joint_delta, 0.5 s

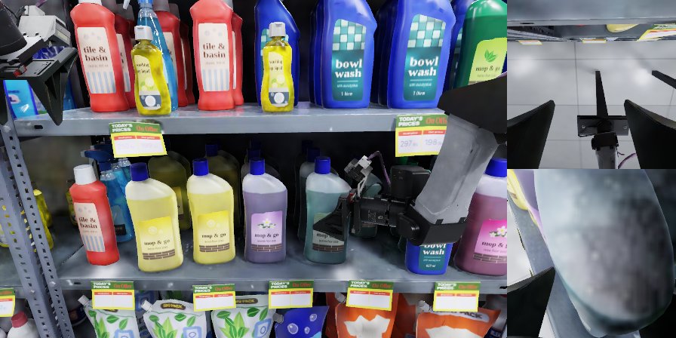R joints 8 128 49 69 -51 -7, 442 -136 -256, 50 86 -11, 86 -51 0, 87. L joints 12 85 111 -88 5 11, 270 378 25, 48 2 -88, 0 -100 -2, 87. Camera -143 5 76, 94 5 -33, 4 -100 -2

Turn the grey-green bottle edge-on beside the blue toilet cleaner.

R501509505494515501441
